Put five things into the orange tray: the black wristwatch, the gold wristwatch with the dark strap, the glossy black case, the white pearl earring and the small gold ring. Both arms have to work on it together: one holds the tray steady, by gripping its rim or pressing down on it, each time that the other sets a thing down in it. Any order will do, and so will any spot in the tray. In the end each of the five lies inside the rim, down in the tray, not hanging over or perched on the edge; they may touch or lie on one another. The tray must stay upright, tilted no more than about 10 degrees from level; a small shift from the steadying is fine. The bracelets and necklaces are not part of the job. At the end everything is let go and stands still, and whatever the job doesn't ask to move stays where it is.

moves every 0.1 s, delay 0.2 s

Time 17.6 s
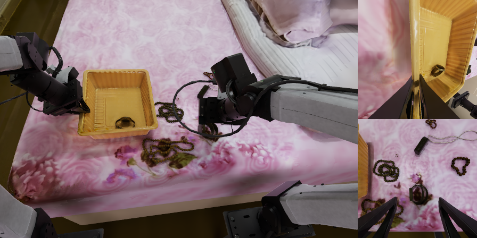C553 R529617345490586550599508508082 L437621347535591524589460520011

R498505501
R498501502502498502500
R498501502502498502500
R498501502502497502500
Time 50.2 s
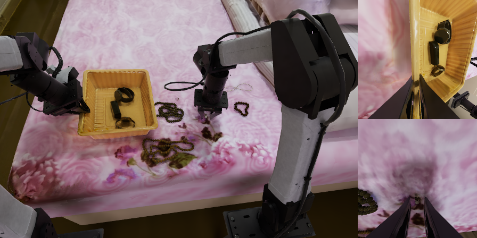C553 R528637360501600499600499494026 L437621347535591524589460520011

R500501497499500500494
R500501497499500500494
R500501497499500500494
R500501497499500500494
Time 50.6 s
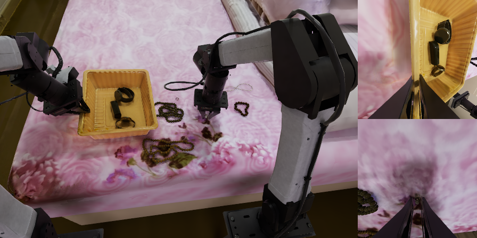C553 R528637360501600500600499494018 L437621347535591524589460520011

R500501497499500499495
R501501498499500499495
R501501498499500499495
R501501498499501500495
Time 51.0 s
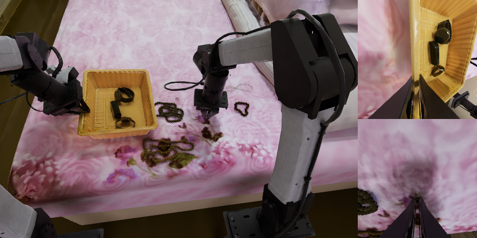C553 R528637360501600500600499494009 L437621347535591524589460520011

R501501498499500500495
R501501498499500500495
R501501498499500500495
R501501498499500500507
R501501498
R500501498
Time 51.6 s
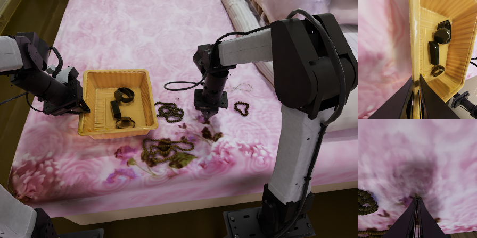C553 R528637360501600500600499494007 L437621347535591524589460520011

R501501498
R501501498
R501501498
R501501498
R501501498
R501501498
R501501498
R501501498
R500501498
R501501498
R500485499504500501500
R500469499508500503500
R493448500514498505500
R483427506521496507500
R462424513523492508500
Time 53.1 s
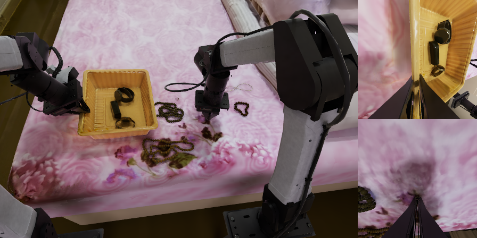C553 R529635357501600499600499494007 L437621347535591524589460520011

R446432511520487507500
R441451511515487505500
R447463511512489504500
R453472511510492502500
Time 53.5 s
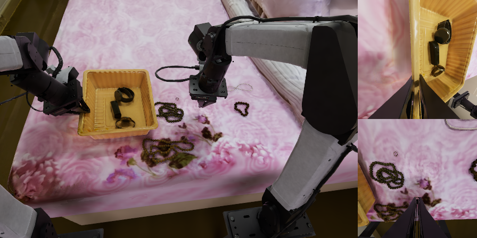C553 R518617357493599514600506506007 L437621347535591524589460520011

R466480511508496502500
R464483511507496502500
R461482511507495502500
R452480513508494502500
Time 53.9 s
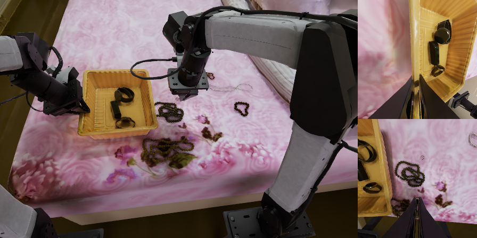C553 R505612357490598517598507518007 L437621347535591524589460520011

R459481511508495503500
R460483509508496503500
R460483510508497503500
R452482512509496504500
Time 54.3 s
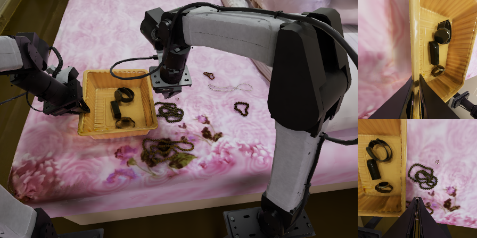C553 R493611357489598517596506527007 L437621347535591524589460520011

R458484510508497504500
R459489508507497504500
R459494509507497503500
R452498510507497503500
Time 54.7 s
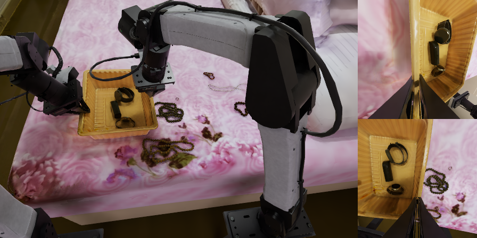C553 R482610357488598518594505533007 L437621347535591524589460520011

R460497509506498503500
R468505508505499502500
R475514508503500501500
R475520510503501500500
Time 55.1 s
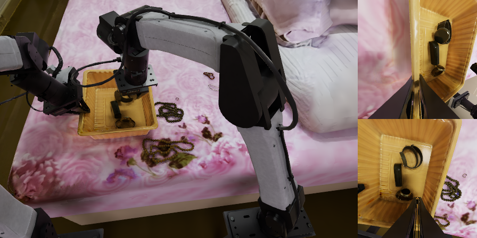C553 R471614357488598518592504539007 L437621347535591524589460520011

R476516509503501501500
R479513507503501501500
R482507508504501502500
R483504510504501502500
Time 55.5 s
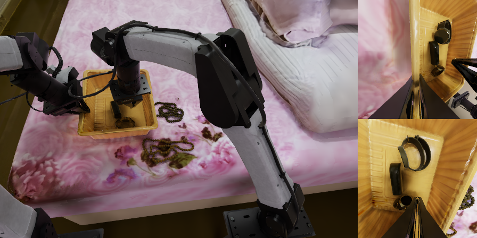C553 R467624357493599514592501540007 L437621347535591524589460520011

R484505510504501502500
R485504509504501502500
R486500507505501503500
R486497508505501503500
